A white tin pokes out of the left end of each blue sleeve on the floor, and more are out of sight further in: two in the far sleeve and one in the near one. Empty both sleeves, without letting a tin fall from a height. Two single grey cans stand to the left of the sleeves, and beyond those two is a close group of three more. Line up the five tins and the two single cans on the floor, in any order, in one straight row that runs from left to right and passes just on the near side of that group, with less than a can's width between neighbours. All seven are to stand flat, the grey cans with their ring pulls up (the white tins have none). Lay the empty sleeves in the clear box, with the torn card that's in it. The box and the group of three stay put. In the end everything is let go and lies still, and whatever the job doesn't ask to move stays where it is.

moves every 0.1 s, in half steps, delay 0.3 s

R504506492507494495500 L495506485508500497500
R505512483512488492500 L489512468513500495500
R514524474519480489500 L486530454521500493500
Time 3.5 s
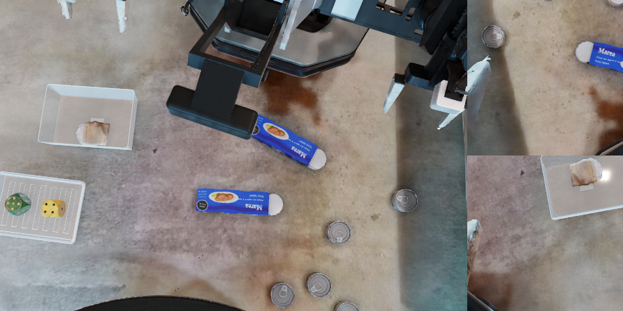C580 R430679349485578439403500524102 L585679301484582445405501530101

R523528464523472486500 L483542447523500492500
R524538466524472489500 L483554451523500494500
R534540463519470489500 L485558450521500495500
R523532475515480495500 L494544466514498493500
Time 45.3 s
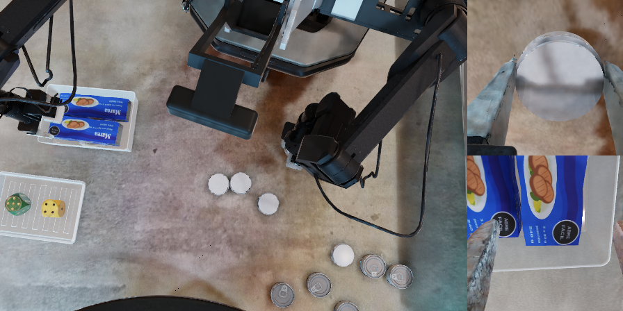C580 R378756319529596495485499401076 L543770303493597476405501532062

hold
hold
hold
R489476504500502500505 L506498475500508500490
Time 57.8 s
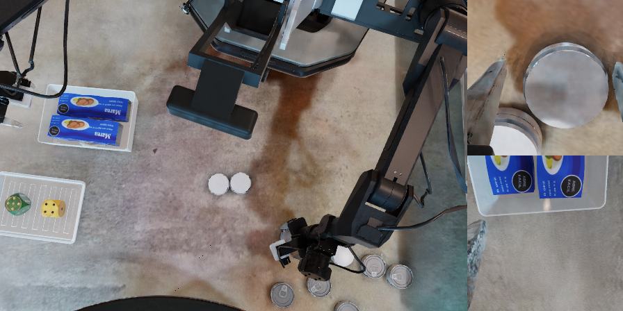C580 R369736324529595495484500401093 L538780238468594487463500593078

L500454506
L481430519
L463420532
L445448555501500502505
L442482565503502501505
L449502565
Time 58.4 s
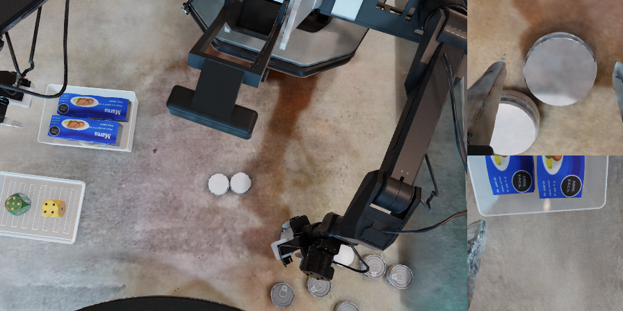C580 R369736324529595495484500401093 L538772240469594487462501593078

L450506569
L449506567
L449506565
L449506565503500501506
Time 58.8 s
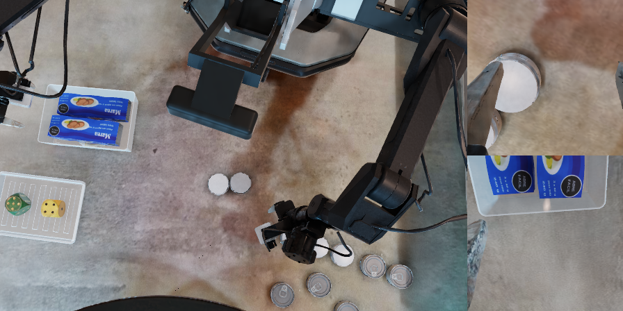C580 R369736324529595495484500401093 L527768250469594487463501593082

L447506565501500502506
L449506565
L452506562
L459504553
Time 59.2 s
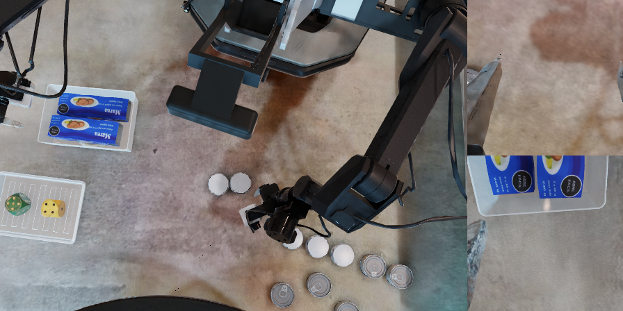C580 R369736324529595495484500401093 L519768259469594487462500593084

L467502544
L472502535
L478502529
L483504523
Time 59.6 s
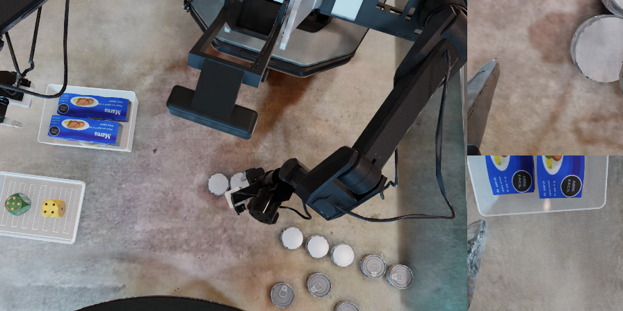C580 R369736324529595495484500401093 L510769270468594487462500593088

L485502518
L489502517
L486502515
L486502515
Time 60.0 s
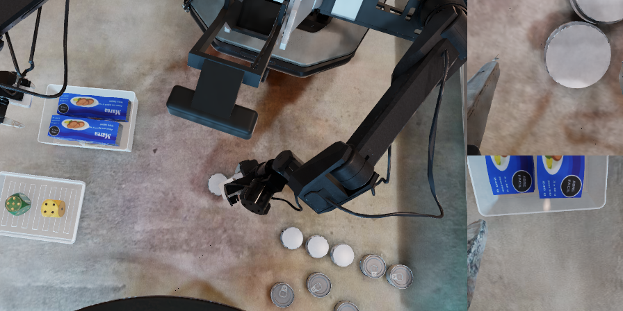C580 R369736324529595495484500401093 L506770275468594487463500593088

L487502517
L491500512
L494500506
hold
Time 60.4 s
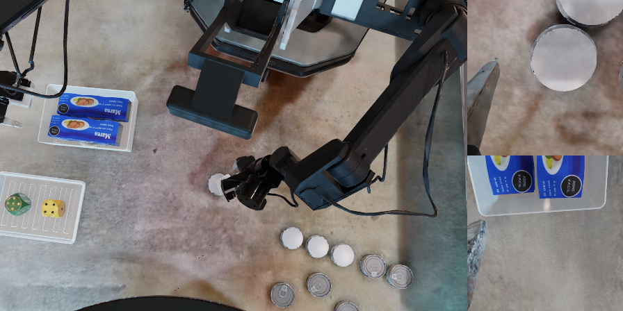C580 R369736324529595495484500401093 L504770278468594488463500593088

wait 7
L497518499
L495536498
L497548499
L503552501
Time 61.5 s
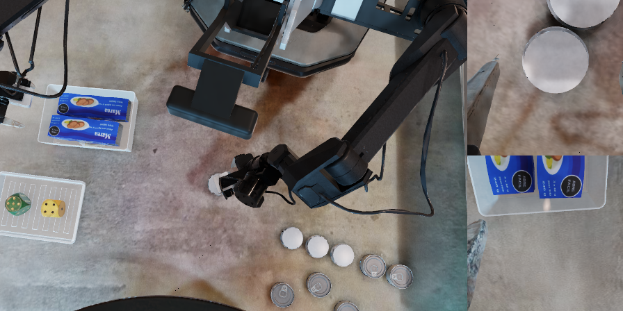C580 R369736324529595495484500401093 L503770279468594487463500593088

L508546497
L507540495
L505524496502500499460
L505512496500500500460
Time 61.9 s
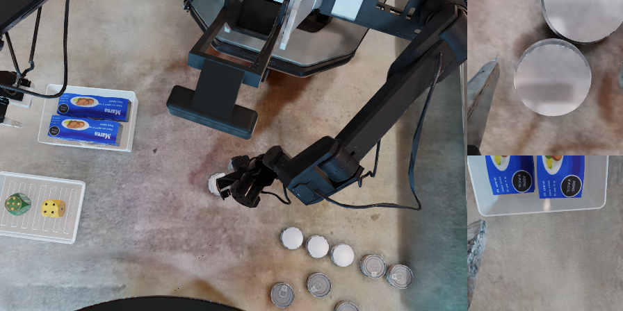C580 R369736324529595495484500401093 L501778279468594487462500593088

L505502496500500500460
L504502499500502500460
L503502497500502500460
L503502497500500500460
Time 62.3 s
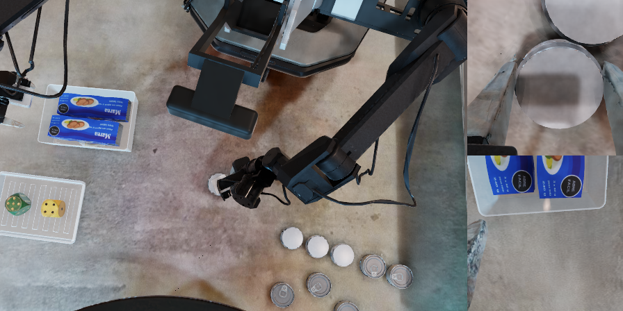C580 R369736324529595495484500401093 L502782279468594487462500593062

L505484496
L504466499
L503446490
L494428477
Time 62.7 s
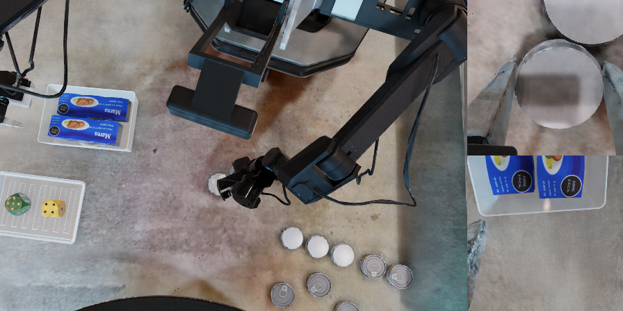C580 R369736324529595495484500401093 L502782279468594488463500593062

L489430470496498506490
L487442470496500506490
L491468482
L493482492
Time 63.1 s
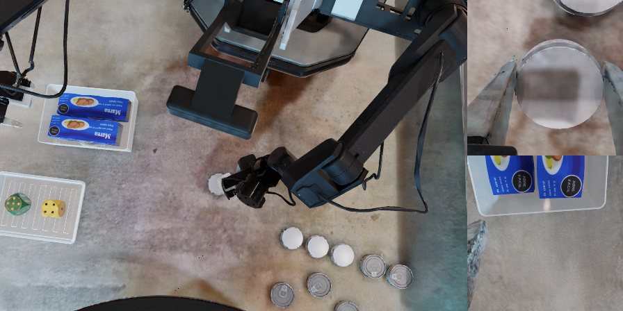C580 R369736324529595495484500401093 L505775279471595490463499593062

L493490498
L493490498
L490490495
L490490495
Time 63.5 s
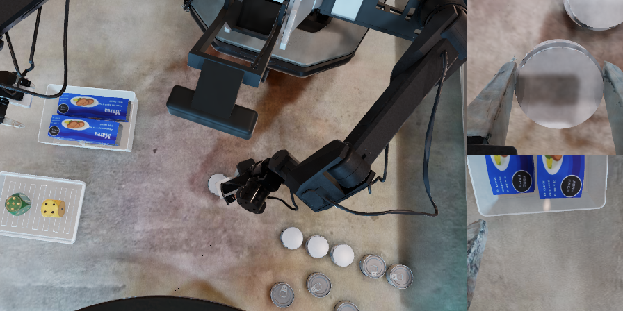C580 R369736324529595495484500401093 L505770276469594488462500593062

L490490495
L492492494
L494496496
L497498499
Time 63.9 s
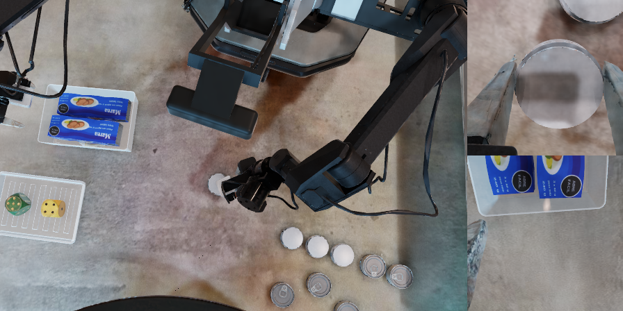C580 R369736324529595495484500401093 L505770277470595489463499593062

hold
hold
hold
hold
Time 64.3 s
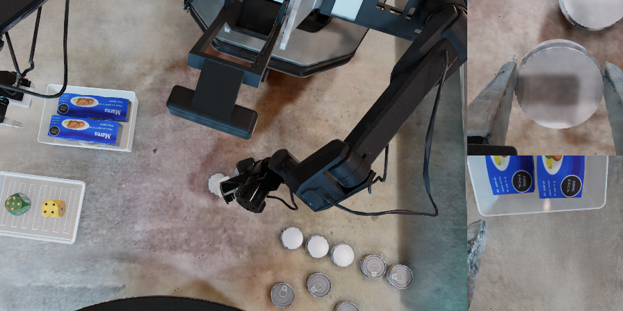C580 R369736324529595495484500401093 L504769276469594488463499593062

L512498479
L523498458
L534498435
L543498417
L537498425
L537498430
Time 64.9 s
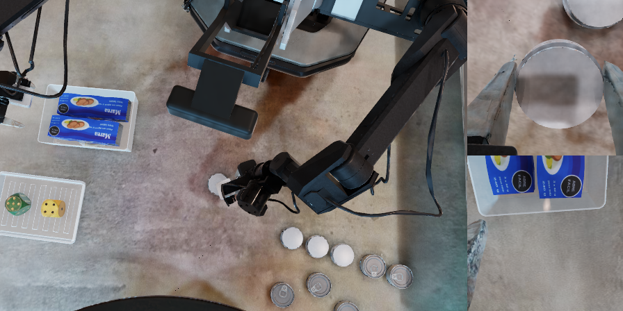C580 R369736324529595495484500401093 L506769274468594490464498593062

L537498432
L537498432
L538504427
L541512424
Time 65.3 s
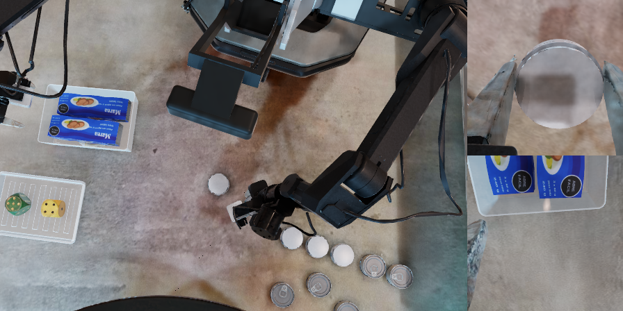C580 R369736324529595495484500401093 L512769261469594489464499593062

L533514442
L523538469
L515560488
L507564502
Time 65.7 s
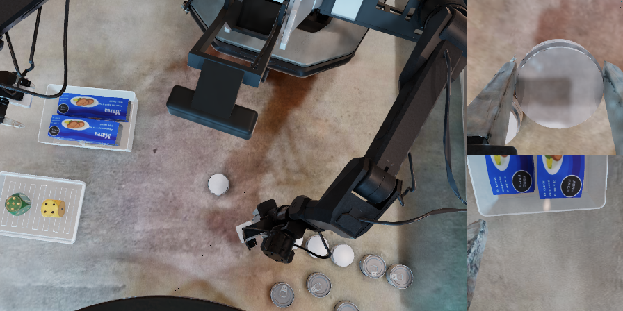C580 R369736324529595495484500401093 L517768249468594489464499593062

L511560507
L511540502
L508524493
L506510492500498500518
